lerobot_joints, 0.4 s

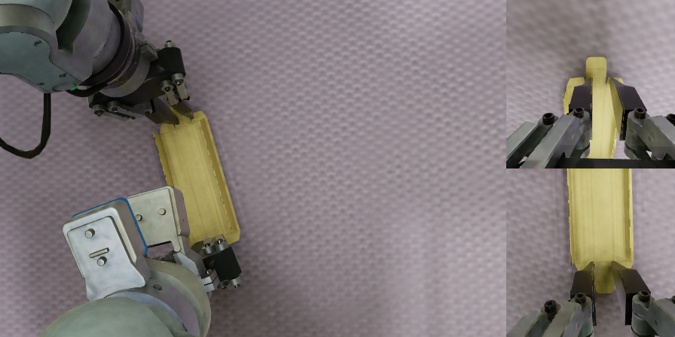R joints -31 71 -64 84 93 -18 57, 304 30 13, 27 10 -96, 33 -95 -1, 17. L joints 14 -75 60 -50 -145 28 -57, 431 67 14, -15 -6 -99, 33 -95 1, 15. Camera 307 -198 707, 10 26 -96, 3 -97 -26
{"right_j1.pos": -31.1, "right_j2.pos": 70.7, "right_j3.pos": -64.3, "right_j4.pos": 84.0, "right_j5.pos": 93.1, "right_j6.pos": -17.9, "right_j7.pos": 56.7, "right_grip.pos": 16, "left_j1.pos": 13.6, "left_j2.pos": -74.9, "left_j3.pos": 59.5, "left_j4.pos": -49.7, "left_j5.pos": -144.9, "left_j6.pos": 27.8, "left_j7.pos": -56.8, "left_grip.pos": 15}

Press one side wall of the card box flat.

{"right_j1.pos": -31.3, "right_j2.pos": 70.2, "right_j3.pos": -64.4, "right_j4.pos": 84.5, "right_j5.pos": 93.3, "right_j6.pos": -18.0, "right_j7.pos": 56.9, "right_grip.pos": 34, "left_j1.pos": 13.6, "left_j2.pos": -74.4, "left_j3.pos": 59.5, "left_j4.pos": -50.7, "left_j5.pos": -144.9, "left_j6.pos": 27.2, "left_j7.pos": -57.1, "left_grip.pos": 31}
